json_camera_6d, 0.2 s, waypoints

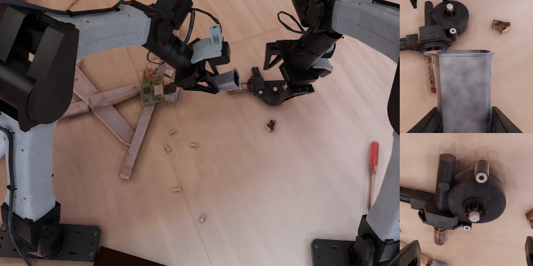R 177 -119 789, -33 41 85, 31 90 -31, 87. L 32 -119 780, 69 41 60, -7 86 -50, 42. Camera 709, 0 -48 -88
{"right": {"position": [0.177, -0.119, 0.789], "rotation": [0.889, -0.163, 0.428, 0.313, 0.898, -0.308], "gripper": 0.087}, "left": {"position": [0.032, -0.119, 0.780], "rotation": [0.717, -0.303, -0.627, -0.075, 0.862, -0.502], "gripper": 0.042}}

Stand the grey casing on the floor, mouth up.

{"right": {"position": [0.167, -0.121, 0.767], "rotation": [0.780, -0.358, 0.514, 0.479, 0.870, -0.120], "gripper": 0.080}, "left": {"position": [0.041, -0.116, 0.768], "rotation": [0.637, -0.299, -0.710, -0.148, 0.857, -0.494], "gripper": 0.000}}
